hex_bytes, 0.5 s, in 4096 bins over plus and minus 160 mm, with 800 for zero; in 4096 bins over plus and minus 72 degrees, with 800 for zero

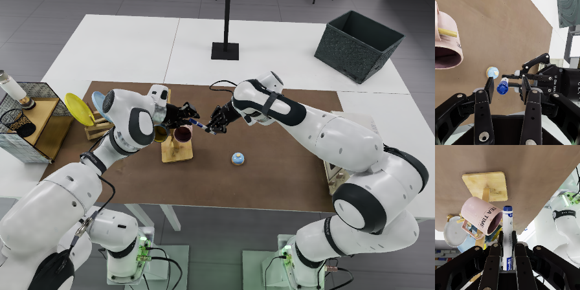R -26 772 588, -69 72 -6, 9 -1 -100, 14. L -87 713 587, 61 69 39, 70 -70 14, 45. Camera 1040, 1 84 55, 100 -2 0

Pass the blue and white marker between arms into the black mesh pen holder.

7FD8057F97FD7FD7FFFFF8057FF7F3800800800881
